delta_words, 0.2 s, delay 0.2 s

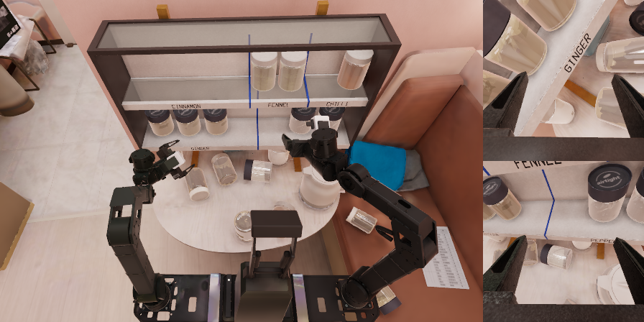R 161 683 549, -23 41 88, 96 22 15, 99. L -230 825 598, 54 32 78, 52 60 -61, 98. Camera 1320, -2 82 57, 100 3 0

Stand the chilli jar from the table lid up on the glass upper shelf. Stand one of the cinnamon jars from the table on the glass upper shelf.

R left 14 down 47 near 31 tipnear 12 cw 3 tipright 1 open 1 L left 1 down 15 near 13 tipaway 1 cw 12 tipleft 13 open 1
